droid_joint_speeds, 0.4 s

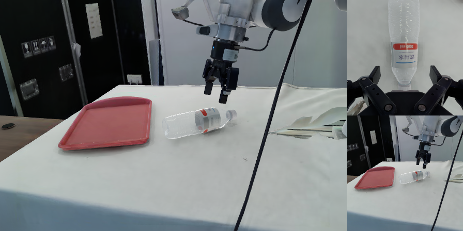R joints -112 47 80 -156 -76 148 -4, 400 -57 92, 21 17 -96, 62 -79 0, 89. Camera 244 767 391, 30 -87 -38, -95 -30 -8

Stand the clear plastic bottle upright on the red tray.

[-0.01, 0.02, 0.01, 0.00, -0.02, -0.01, 0.01, 0.00]
